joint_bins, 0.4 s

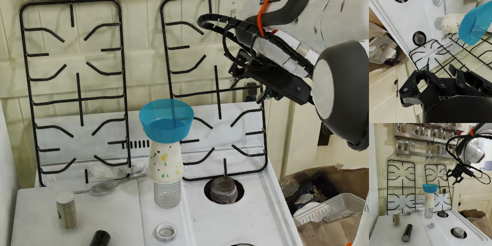R joints 0 0 -11 -125 35 145 -4, 627 -72 290, 46 25 -85, 43 78 46, 65. Camera -376 403 1006, 77 -25 -59, -31 -95 0

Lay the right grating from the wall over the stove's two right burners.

129 139 135 131 167 152 103 191
